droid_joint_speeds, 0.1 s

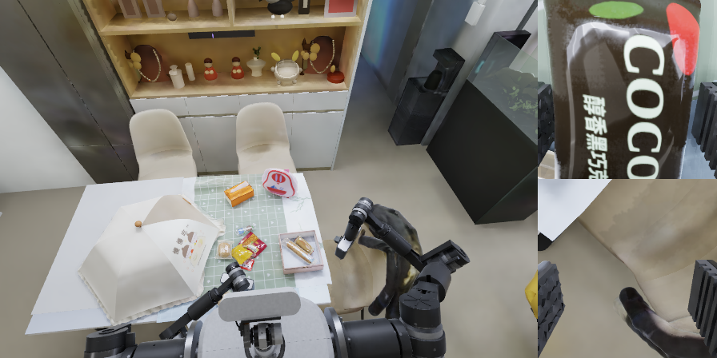R joints -49 47 53 -114 62 116 2, 406 -373 169, -1 -1 -100, 73 -68 0, 55. L joints 66 99 -33 -93 -18 113 -44, 323 116 12, -1 0 -100, -33 -94 1, 58. Camera -103 -16 1342, 64 -4 -77, -9 -100 -2

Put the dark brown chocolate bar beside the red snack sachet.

[0.00, 0.00, 0.00, 0.00, 0.00, 0.00, 0.00, 0.30, 0.00, 0.00, 0.00, 0.00, 0.00, 0.00, 0.00, 0.35]
